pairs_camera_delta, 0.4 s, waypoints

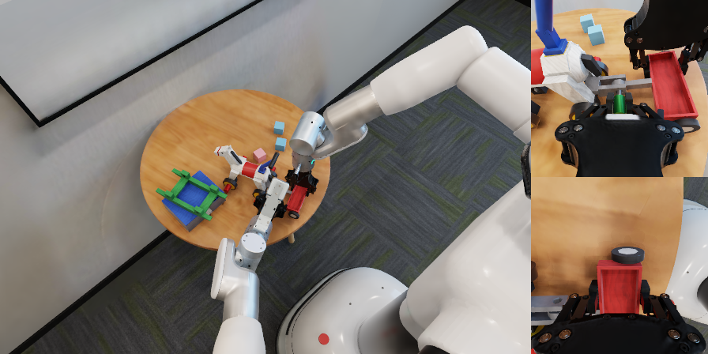R 102 34 1013, 4 51 86, 92 32 -23, 39. L 26 56 1001, 26 -47 85, 91 41 -6, 13. Camera 932, 0 -50 -86

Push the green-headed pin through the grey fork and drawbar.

R: position x=+0 y=+0 z=+0 grip=-39 | L: position x=+3 y=-8 z=+5 rotation rx=-0.1 ry=+0.0 rz=+0.1 grip=-13
